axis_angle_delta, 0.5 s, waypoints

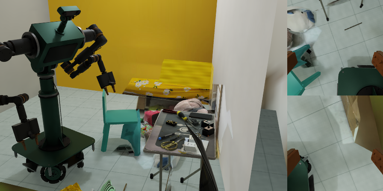R 363 -413 -15, 25 -1 -97, -1 -100 1, 72. L 378 284 123, 41 0 -91, 3 -100 2, 72. Base. Head 0 39. Camera 1768 -1236 843, -55 76 -34, 81 58 0

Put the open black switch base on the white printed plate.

right position: 0.0 0.0 0.0; rotation: -0.15 -0.61 0.78 0.1
left position: 0.0 0.0 0.0; gripper: 7.1
base: 2.4 0.1 -1.6
